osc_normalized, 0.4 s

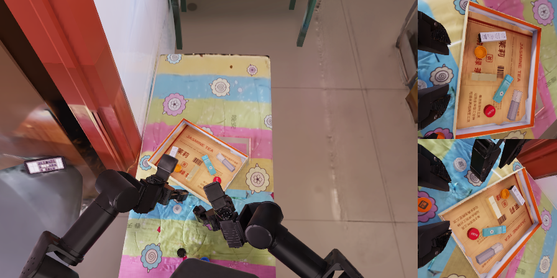R 447 36 64, 56 31 -77, 49 -87 1, 53. L 499 158 62, 46 -22 -86, -43 -90 0, 52. Camera 42 7 1267, 48 3 -88, 6 -100 0

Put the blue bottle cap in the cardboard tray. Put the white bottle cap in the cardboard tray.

[-0.695, -0.014, -0.043, -0.001, -0.005, -0.001, -0.31, -0.317, -0.054, -0.091, 0.003, -0.010, -0.091, -0.28]
